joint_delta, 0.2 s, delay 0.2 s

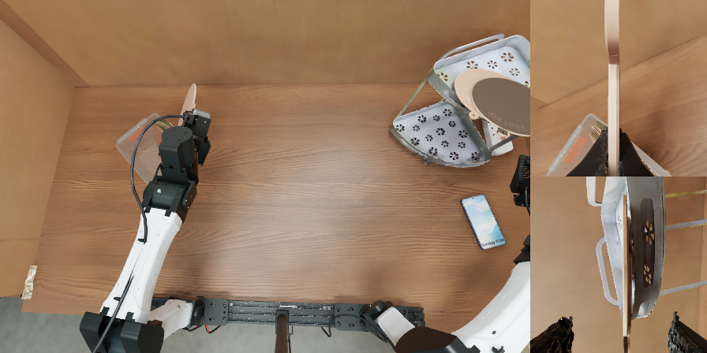R joints -50 83 79 -17 -45 82, 365 -499 375, 97 -6 -24, -24 12 -96, 57. L joints -8 87 72 -17 -21 25, 463 243 281, 84 23 -49, -7 -84 -53, 4. Camera 152 -10 945, 27 7 -96, 3 -100 -6

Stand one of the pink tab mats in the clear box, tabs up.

R499503496504484492501 L528551598400352269496
